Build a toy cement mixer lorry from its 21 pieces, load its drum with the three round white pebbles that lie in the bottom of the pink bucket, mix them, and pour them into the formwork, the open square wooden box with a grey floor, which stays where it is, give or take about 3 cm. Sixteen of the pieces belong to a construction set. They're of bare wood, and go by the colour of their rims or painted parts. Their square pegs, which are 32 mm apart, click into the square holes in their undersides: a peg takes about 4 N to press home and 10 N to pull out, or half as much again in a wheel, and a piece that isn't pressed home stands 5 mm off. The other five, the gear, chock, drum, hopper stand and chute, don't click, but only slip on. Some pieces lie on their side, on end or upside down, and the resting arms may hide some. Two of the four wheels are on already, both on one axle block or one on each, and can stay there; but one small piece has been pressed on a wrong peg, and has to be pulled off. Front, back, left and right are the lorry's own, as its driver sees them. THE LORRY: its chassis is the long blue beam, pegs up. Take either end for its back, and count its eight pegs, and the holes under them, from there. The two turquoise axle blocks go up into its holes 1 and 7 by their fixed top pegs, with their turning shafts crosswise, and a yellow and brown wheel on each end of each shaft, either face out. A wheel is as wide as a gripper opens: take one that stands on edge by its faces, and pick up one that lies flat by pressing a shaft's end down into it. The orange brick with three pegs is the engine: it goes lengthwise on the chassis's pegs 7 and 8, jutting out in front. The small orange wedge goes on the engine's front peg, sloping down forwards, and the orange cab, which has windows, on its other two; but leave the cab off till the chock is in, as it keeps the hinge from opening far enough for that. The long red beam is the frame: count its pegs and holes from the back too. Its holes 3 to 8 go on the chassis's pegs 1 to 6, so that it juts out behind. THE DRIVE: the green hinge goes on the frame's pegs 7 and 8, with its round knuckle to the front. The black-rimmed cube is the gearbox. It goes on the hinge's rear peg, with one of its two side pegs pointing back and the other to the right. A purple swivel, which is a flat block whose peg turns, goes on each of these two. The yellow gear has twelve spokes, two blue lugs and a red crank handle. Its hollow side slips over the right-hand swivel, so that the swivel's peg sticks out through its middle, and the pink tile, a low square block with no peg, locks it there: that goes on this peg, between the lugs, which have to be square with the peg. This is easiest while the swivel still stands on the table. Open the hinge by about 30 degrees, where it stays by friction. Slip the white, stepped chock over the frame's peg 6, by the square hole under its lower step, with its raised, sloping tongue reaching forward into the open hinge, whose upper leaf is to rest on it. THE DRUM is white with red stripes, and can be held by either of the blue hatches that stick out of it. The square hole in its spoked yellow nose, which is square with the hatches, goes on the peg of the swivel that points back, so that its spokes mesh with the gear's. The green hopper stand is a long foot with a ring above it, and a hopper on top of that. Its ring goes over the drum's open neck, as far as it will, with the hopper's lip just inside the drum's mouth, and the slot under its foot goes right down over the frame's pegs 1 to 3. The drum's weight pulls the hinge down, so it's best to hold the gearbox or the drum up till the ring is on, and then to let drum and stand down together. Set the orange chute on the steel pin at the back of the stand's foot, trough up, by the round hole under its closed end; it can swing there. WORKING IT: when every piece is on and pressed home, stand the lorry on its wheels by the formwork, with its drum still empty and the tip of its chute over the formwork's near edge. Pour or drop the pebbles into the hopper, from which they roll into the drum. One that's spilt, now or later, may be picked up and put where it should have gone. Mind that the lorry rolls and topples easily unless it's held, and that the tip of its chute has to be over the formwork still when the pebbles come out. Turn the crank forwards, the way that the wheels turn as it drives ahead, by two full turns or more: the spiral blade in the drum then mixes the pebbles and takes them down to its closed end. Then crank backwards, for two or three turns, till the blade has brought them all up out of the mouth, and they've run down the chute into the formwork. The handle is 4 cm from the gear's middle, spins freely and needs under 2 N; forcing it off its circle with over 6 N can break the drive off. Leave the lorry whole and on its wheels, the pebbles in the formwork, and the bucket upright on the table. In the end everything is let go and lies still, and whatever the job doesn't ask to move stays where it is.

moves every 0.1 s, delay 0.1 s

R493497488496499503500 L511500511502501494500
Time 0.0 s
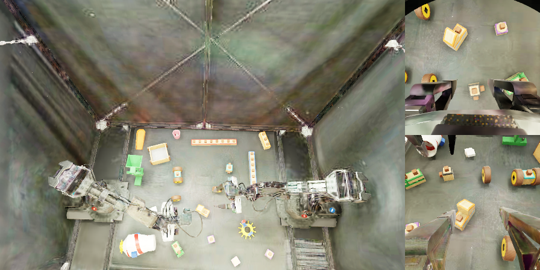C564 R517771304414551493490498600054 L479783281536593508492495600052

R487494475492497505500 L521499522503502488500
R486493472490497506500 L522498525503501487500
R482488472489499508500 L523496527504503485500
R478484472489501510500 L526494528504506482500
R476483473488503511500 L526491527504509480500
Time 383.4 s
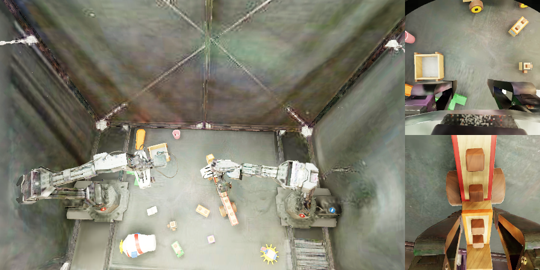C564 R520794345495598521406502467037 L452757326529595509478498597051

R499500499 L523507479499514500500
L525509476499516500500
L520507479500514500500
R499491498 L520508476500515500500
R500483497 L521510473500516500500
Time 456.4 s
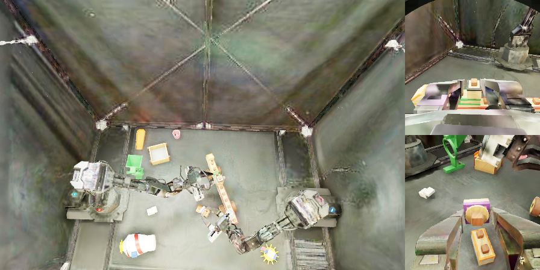C564 R507775294429522567568498573030 L520767327590527534465500594027

R539496524507521505490
R526497515506514504490
R525496512506513503490
R526496512507513503490
R527495511507513503490
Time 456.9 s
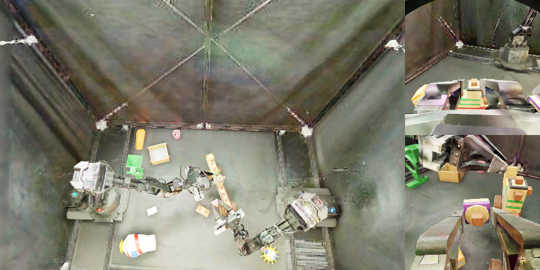C564 R520773302448514584585499553030 L520767327590527534465500594027

R517497507505508502490
R514497505505506501490
R514497505505506501490
R514496504506506501490
R513497504505505501490
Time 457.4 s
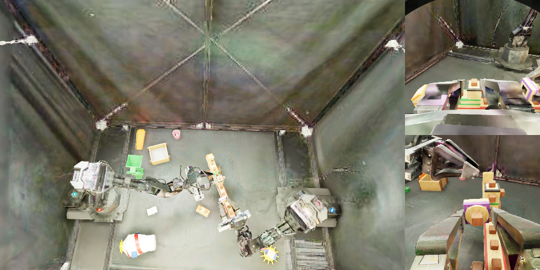C564 R529771305459507591591499541029 L520767327590527534465500594027

R511497503505504501490
R509497503504504501490
R509498503504504501490
R509498503504504501490
R507498502504503501490
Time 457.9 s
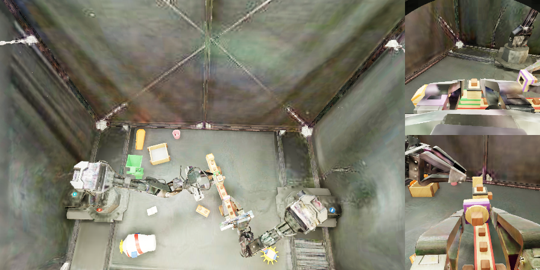C564 R532770306464504593593500536029 L520767327590527534465500594027

R504499502503502500490
R502499501503501500490
hold
hold
hold
